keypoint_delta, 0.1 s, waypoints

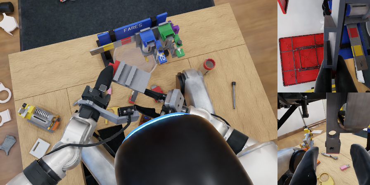R 5 584 113, -94 3 34, 33 20 92, 42. L -73 506 171, 34 19 92, -14 98 -15, 4. Camera 942, 0 97 22, 100 0 0

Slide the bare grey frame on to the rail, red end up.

R491500497498500494500502503 L501497500501496501500505500
